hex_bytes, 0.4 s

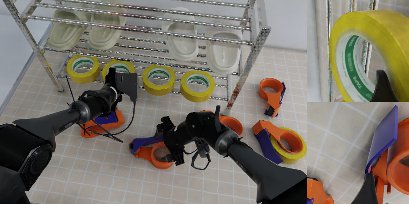R 27 705 291, -41 91 10, 30 23 -93, 65. L -128 677 514, 6 64 76, -5 77 -64, 42. Camera 768, 0 84 55, 100 0 0

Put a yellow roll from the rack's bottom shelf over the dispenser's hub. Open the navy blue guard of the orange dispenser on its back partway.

80776083F8158138051878097FC7FC803811801FFF
